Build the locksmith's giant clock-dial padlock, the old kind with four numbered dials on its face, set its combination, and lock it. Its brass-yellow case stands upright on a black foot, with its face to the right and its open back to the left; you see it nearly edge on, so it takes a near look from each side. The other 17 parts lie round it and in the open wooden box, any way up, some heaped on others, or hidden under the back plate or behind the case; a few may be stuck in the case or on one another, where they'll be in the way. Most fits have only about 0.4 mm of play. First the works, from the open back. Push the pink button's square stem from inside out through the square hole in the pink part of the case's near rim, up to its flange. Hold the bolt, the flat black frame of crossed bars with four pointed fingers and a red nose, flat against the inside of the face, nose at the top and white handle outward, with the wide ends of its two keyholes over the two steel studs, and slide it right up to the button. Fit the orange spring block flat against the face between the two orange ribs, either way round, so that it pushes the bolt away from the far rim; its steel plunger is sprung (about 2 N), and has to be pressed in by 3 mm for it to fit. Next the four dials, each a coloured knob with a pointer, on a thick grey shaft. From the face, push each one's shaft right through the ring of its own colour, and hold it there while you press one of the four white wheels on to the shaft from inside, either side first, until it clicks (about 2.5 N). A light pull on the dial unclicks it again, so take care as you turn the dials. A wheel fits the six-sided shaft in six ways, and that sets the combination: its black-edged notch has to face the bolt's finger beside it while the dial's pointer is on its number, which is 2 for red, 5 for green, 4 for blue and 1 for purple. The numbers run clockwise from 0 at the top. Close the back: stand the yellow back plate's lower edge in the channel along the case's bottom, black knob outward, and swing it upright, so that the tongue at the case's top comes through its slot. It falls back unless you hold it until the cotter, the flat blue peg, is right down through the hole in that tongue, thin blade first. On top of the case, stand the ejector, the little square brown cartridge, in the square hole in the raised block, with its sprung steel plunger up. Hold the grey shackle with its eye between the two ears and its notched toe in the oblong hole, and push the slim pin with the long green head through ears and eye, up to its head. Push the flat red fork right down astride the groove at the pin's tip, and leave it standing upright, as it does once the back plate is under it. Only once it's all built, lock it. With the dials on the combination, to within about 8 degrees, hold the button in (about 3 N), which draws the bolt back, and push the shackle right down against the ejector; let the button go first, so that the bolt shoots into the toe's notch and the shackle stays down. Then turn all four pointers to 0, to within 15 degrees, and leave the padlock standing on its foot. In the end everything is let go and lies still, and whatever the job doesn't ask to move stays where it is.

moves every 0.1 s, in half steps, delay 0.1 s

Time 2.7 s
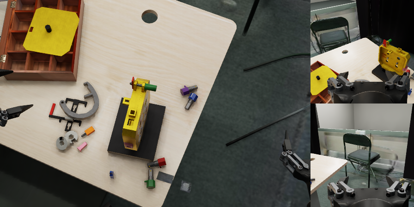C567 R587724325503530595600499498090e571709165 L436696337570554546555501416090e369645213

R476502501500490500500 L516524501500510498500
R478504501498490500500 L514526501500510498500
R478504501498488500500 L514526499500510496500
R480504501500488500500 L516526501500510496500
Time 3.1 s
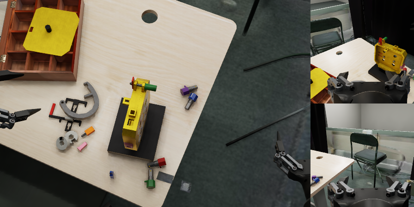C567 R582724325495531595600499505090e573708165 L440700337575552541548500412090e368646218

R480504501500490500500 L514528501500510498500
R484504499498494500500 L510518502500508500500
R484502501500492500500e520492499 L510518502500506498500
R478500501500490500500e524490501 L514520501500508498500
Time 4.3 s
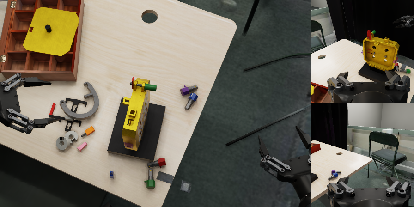C567 R571725326478532592597499524090e582706167 L448713337583549526530499405090e365646234

R480504501500488500500 L514526501500510498500
R480502501500490500500 L514526503500510498500
R478504501498490500500 L514526501500510498500
R476502499498490500500 L514526501500510498500
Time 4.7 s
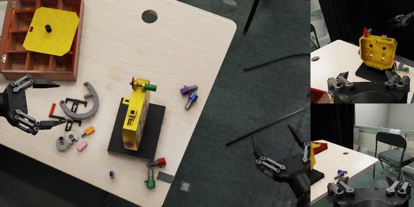C567 R566726326470532590595499532090e585705168 L452718338586547520523499403090e364645242

R480502501498490500500 L514526501500510498500
R486504501500492500500 L510518502500506498500
R484504501500492498500 L508518502500506498500
R474506499498488498500 L512522501500508498500
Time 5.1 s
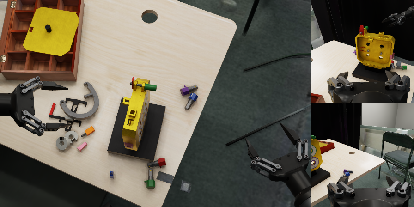C567 R563726326466532588593498537090e587705170 L455722337588546515517499402090e365644249

R470504499498484500500 L514526503500510500500
R472504501498486500500 L514528503500510500500
R472504501500486500500 L514528503500510498500
R480504499500490500500 L506520502
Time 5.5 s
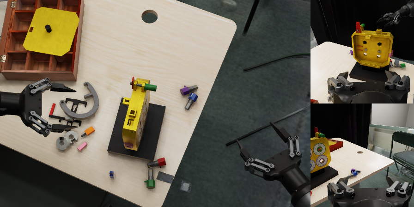C567 R556726326456533583588499547090e589704173 L459727338589544508509499400090e366641260

R482506501498490498500 L502518502500504500500
R474504499498488498500 L506514502
R472504501500486500500 L506516502500506500500
R472506499498486500500 L506516500500506500500
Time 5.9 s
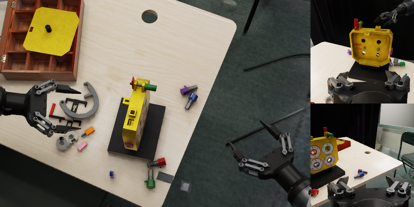C567 R552727326450533580585499553090e591704176 L460729338590543505507499400090e368637268

R472506501498486498500 L506518504500506502500
R480502501500490498500 L502512500
R482504501500490500500 L498508498
R476506499498488500500 L496504498
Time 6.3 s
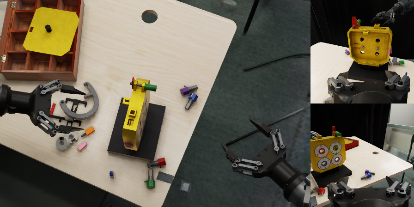C567 R547727326444534575580499560090e593704180 L461731338590544502503499400090e371632277

R472504501498486500500
R470504501500486500500
R470504501500486498500
R480504501498490500500
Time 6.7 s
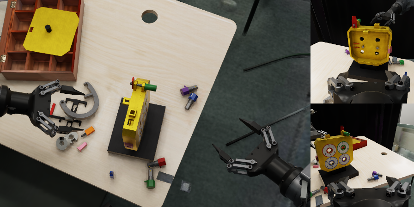C567 R541728326437534569573499568090e595704184 L461731338590544502503499400090e371632277

R480502501500490500500
R474504499498488500500
R468504501498486500500
R470502503500486500500
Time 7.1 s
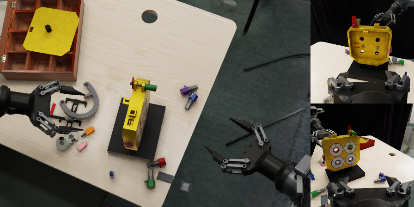C567 R536728326431535563568499574090e596704189 L461731338590544503503499400090e371632277

R472504501500486500500
R480504501500490500500
R482504501500492500500
R480504499498490500500
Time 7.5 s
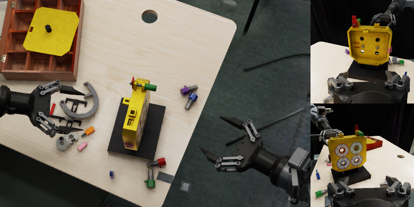C567 R531729326426535558561499579090e596705194 L461732338590544503503499400090e371632277

R478502501498490498500
R482502503500492498500
R482502501500492500500
R484502501500492500500
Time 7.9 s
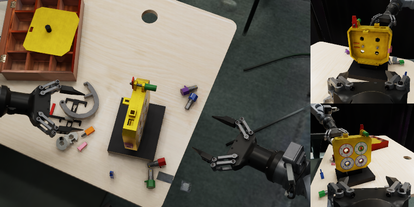C567 R527729326423536552556499583090e596705198 L461732338590544503503499400090e371632277

R486502501500494500500
R488502501500494500500
R488502499498494500500
R492500500
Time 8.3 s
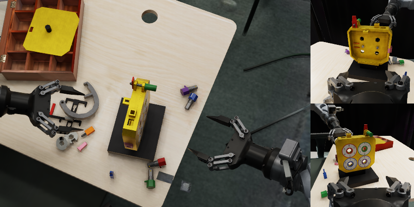C567 R525729326421536549552500585090e596705200 L461732338590544503503499400090e371632277

R492502500500496500500
R490504500
R488502501500496500500
R488502501500494500500
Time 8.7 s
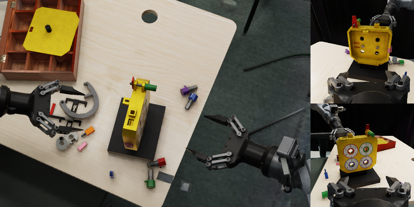C567 R523729326419536547550500587090e596705202 L461732338590544503503499400090e371632277

R490500500500494500500
R490502500500494500500
R488502501
R488502501500496500500
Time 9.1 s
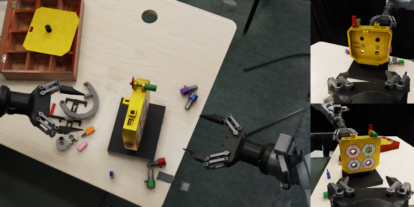C567 R521730326418536544547500588090e596705205 L461732338590544503503499400090e371632277

R490502500498496500500
R494502500
hold
hold
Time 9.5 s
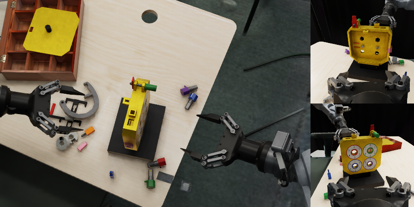C567 R520730326417536542545500589090e596705206 L461732338590544503503499400090e371632277

hold
L500506496486504505460
L500510490472508509460
L497512488469508515460
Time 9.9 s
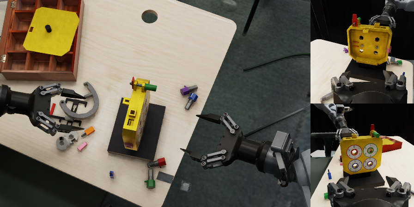C567 R520730326417536542545500589090e596705206 L461732337589545498502492400070e372630280

L493516486469506519463
L497512488471504521475
L500508492473504525487
L502506490475502527500
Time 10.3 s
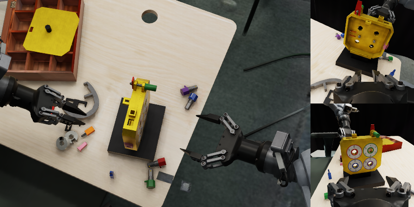C567 R520730326417536542545500589090e596705206 L459736334580558482502467406025e378625289

L504506490479500527500
L503506488481498529500
L501506488483496531500
L503504488487496533500
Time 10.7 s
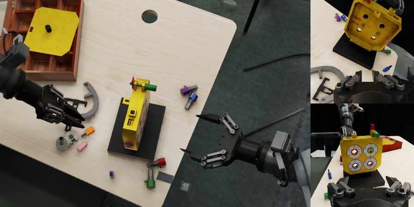C567 R520730326417536542545500589090e596705206 L459738332568569475512456411025e381621293

L503506488489494533500
L505504488493492532500e508480506
L503506488495490532500e512476509
L507504488497490532500
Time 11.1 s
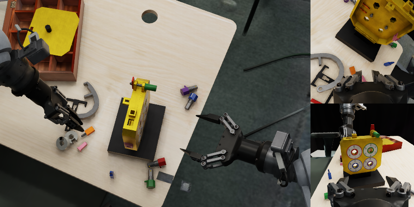C567 R520730326417536542545500589090e596705206 L458740330551582474529455416025e384615295

L503504488498490534500
L503506486499488532500
L505506488501488532500e545454532
L505506486503488532500e560446537
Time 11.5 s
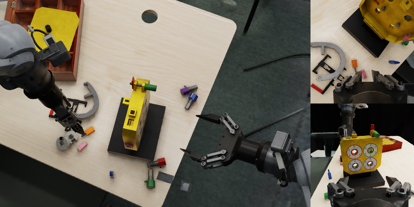C567 R520730326417536542545500589090e596705206 L457742329532592477548464420025e389610298

L497506486504490534500
L497508482502488534500
L499508486502488534500e610440551
L495508488502488536500e622448549
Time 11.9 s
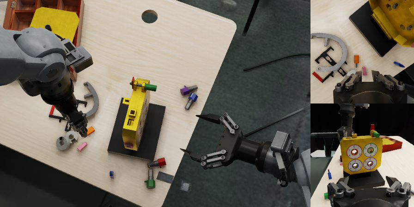C567 R520730326417536542545500589090e596705206 L457744328511598482563479426025e404600307

L491510488502488536500
L493510488499492530500
L498510490499494522500e613478527
L498510498501494520500e615478519
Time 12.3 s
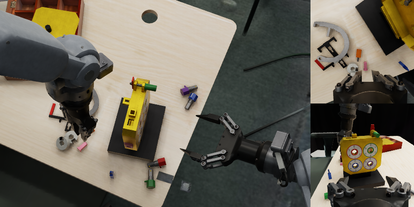C567 R520730326417536542545500589090e596705206 L456745326491598482573494432025e425593315

L492508498501498512500
L494510498
L496510498e550490502
L498510498e568486501
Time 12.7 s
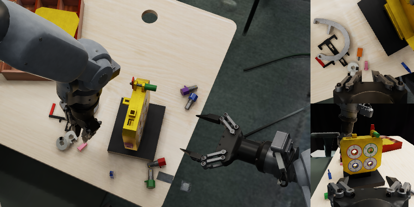C567 R520730326417536542545500589090e596705206 L456747325485597482574499433025e438591317

L492508500
L492510498
L498510498e546498500
L500510498e560496499
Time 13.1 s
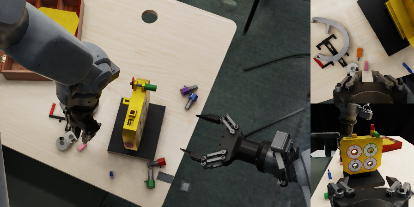C567 R520730326417536542545500589090e596705206 L455749325485597482574499433025e446590318

L494506500
L494504500
hold
hold
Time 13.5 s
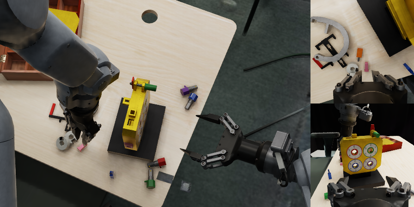C567 R520730326417536542545500589090e596705206 L455750325484597482574500433025e453590318

hold
L500506498
L498512498
L498514498e526508503
L498512500e530508503
